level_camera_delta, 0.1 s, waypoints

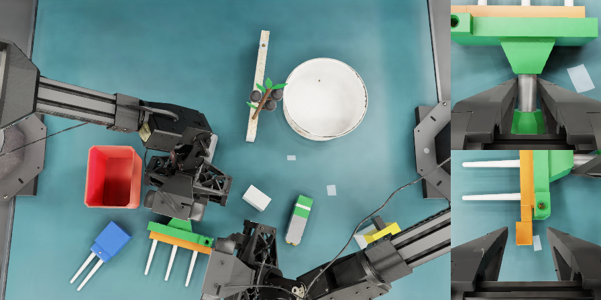R -10 731 -43, -59 78 21, 28 -5 96, 38. L -77 769 49, -15 84 -52, -96 -1 26, 15. Camera 791, 0 98 20, 100 0 0

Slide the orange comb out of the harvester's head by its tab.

R492503501503497507501 L500500500500500500490
